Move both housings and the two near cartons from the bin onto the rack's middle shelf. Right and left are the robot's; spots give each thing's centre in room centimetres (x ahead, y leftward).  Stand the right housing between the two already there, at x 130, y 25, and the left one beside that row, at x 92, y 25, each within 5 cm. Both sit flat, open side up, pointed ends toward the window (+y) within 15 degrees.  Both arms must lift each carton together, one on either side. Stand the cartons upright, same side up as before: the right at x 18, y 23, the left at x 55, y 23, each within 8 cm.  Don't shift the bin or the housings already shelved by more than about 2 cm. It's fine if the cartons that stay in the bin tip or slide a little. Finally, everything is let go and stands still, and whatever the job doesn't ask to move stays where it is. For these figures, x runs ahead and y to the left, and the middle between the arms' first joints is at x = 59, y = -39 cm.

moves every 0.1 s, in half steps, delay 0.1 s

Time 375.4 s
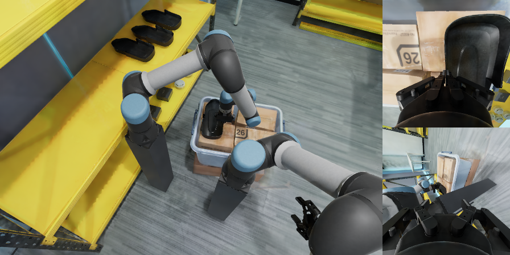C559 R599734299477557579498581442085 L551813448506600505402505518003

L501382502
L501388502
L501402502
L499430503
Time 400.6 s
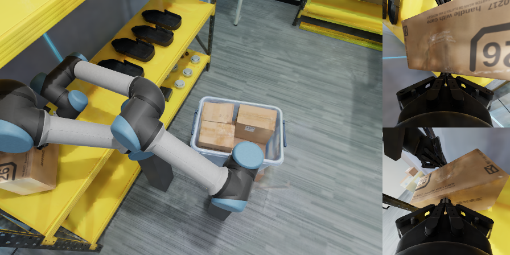C559 R335719358429557459483543589001 L294718350497591541516541410001

R495538491 L503528489
R499528494 L502518492
R503520496 L502512495
R511516499 L494506494
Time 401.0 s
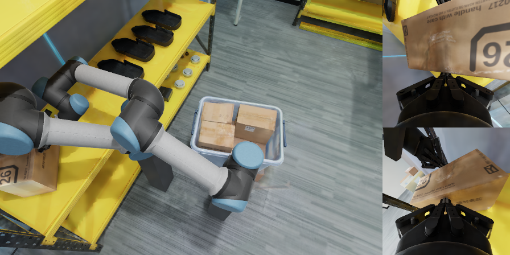C559 R335722358429557459483543589001 L294721349496591541517541411001

R519514501 L486504492
R522508502 L484502493
R521504504 L486500492
R515502506 L490500494
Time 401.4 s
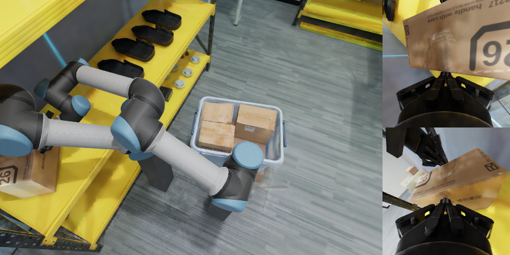C559 R337724357429557458482543589001 L292721349497591542517541411001

R510502506 L494498494
R506502506 L500498496
R503500505 L500498496
R501500506 L503500496
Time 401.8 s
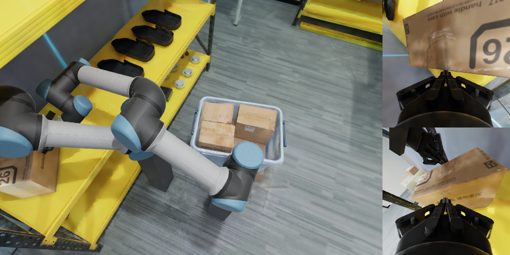C559 R338724357429557458482543588001 L291721348497591542517541411001

R501500506 L503500496
R500500504 L503500496
hold
hold
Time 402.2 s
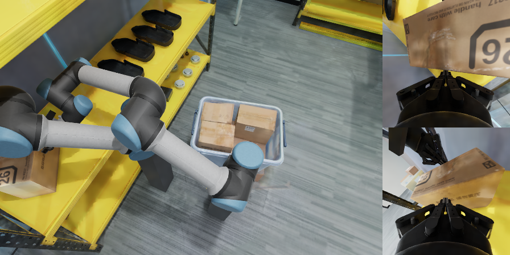C559 R338724358429557458482543589001 L291721348497591542518541411001

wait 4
R505502504 L500498500
R508502510 L500496500
R520506523497502495499 L499490498
R529508536498504492499 L499484498
R546512554495506487499 L496472500
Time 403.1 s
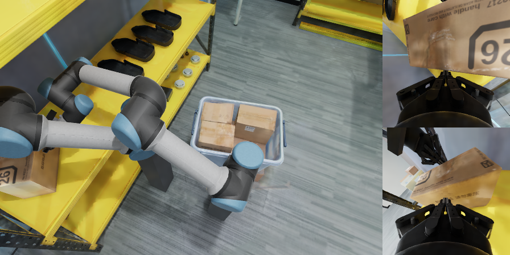C559 R339724359430558458483544588001 L291721348497591542518541411001

R558514568493508483499 L494460501
R572518584491510480499 L490440510497500504499
R582522594490512478499 L487424518496500505499
R600528614485514474499 L497416540492498498499
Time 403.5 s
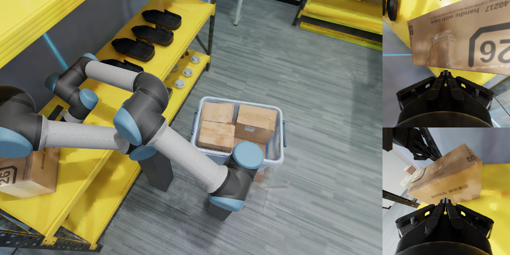C559 R346726368433561459490547588001 L291716348497591541518541411001

R618534631482518471499 L508410560488498491499
R640542649477520467499 L536422590483498477499
R657548660474522466499 L559434614480498463499
R674554666472524465499 L590458638472498449499
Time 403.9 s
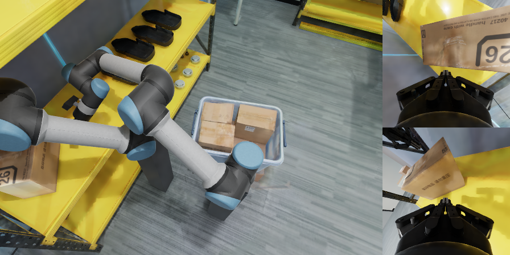C559 R361731384438566459502554584001 L293707356502593536522535409001

R685556669472526465499 L615476654468500438499
R697560665471526468499 L640496667459502431499
R705562659470526471499 L658510673452506426499
R711564650469526474499 L673526676443512426499
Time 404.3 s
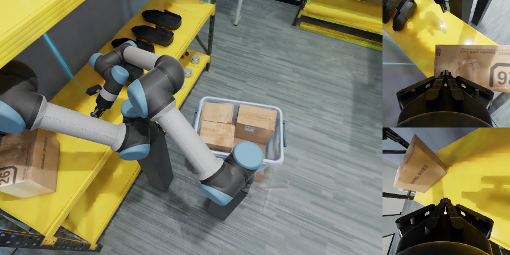C559 R383737405443570457519562576001 L306706374527593524529515405001

R717566640471524477499 L684538675437516427499
R722568624475522480499 L693550670430522436499
R726572610477520483499 L700558666426526440499
R730574590482514485499 L706566658422532454499
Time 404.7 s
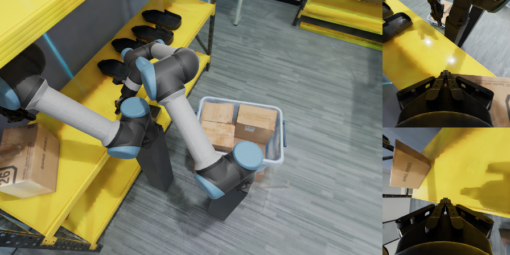C559 R409744422445570455532567567001 L328712396555583497522482404001

R733574574485510490499 L710570651420536462499
R739572555491506491499 L713574640421540477499
R741572543494502494499 L716578634423544488499
R745568529499498498499 L719582623429546503499
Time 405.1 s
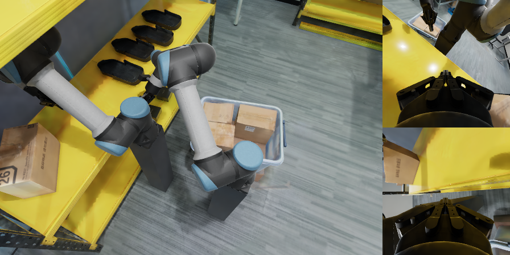C559 R437753432446570454538569562001 L353721415564567463503450414001

R746566519503496501499 L722584617434548514499
R748564511508494502499 L726588606444550527499
R750562506514492504499 L728590598452552533499
R751560498518492504499 L732592589464552543499
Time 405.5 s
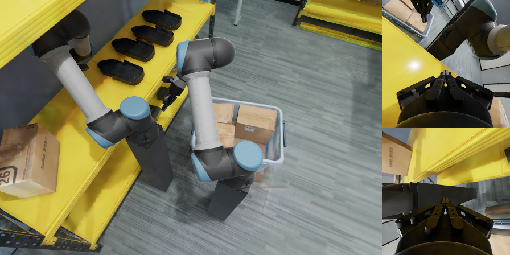C559 R466761435446571454537568563001 L380731429550557435491428431001

R750560494522490506499 L734594580476552548499
R749558488525490504499 L736598571489552550499
R749558483530490504499 L738602562500550550499
R747556480535490501499 L739604553513550548499
